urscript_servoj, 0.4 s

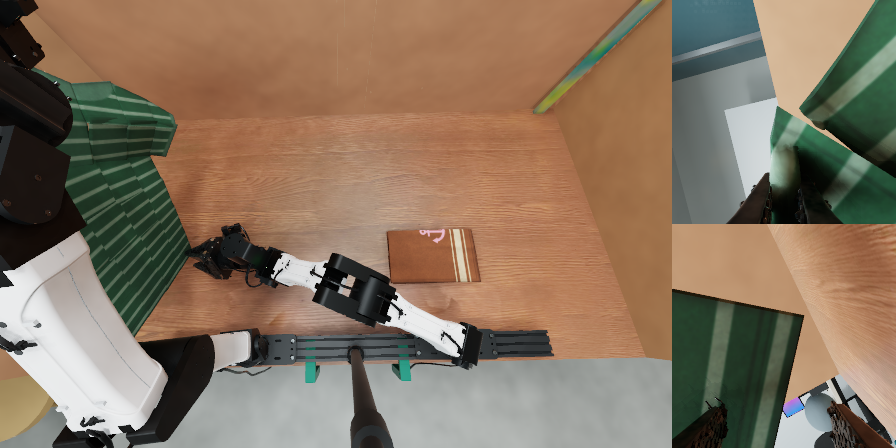R joints 68 151 107 35 -20 112, 229 422 91, 6 98 -18, -45 -13 -88, 42. L joints 5 90 137 -44 -63 107, 279 422 642, 38 92 2, -23 12 -97, 11. Camera 67 35 782, 34 0 -94, -3 -100 -2
servoj([1.1811, 2.6401, 1.8688, 0.6081, -0.3431, 1.9604]) # right
rq_move(142) # right
servoj([0.0864, 1.5646, 2.3870, -0.7762, -1.0994, 1.8731]) # left
rq_move(224) # left

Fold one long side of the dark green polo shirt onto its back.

servoj([1.1813, 2.6717, 1.9317, 0.5865, -0.3340, 1.9766]) # right
rq_move(139) # right
rq_move(255) # left
